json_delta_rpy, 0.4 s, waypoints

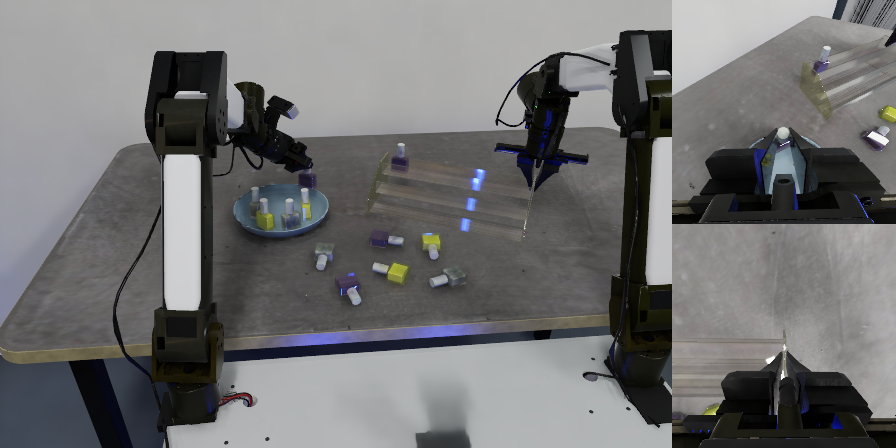R 417 -314 79, 17 -8 -98, -46 -89 0, 4. L 516 134 103, 47 -63 -62, -80 -59 -1, 15. Camera -478 156 581, 84 -7 -53, -9 -100 -1

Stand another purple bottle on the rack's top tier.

{"right": {"position": {"x": 0.0, "y": -0.1, "z": 0.2}, "rotation": {"roll": 0.0, "pitch": 0.0, "yaw": 0.1}, "grip": 0.00}, "left": {"position": {"x": -1.0, "y": -6.4, "z": 10.5}, "rotation": {"roll": -0.2, "pitch": 0.4, "yaw": 0.3}, "grip": 0.05}}
